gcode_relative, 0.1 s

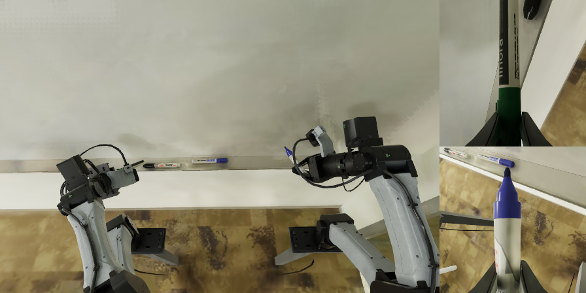R 153 -200 212, 26 62 -74, 42 -76 -49, 16. L 194 369 103, 64 4 -77, -74 -26 -63, 16. Camera -131 7 844, 49 2 -87, -1 -100 -2

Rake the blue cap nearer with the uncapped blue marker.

T1 G91 G1 X0.0 Y0.0 Z0.0 A0.0 B0.0 C0.0 S0.0
T2 G91 G1 X4.3 Y-15.5 Z-0.8 A-1.0 B0.5 C-2.3 S0.0
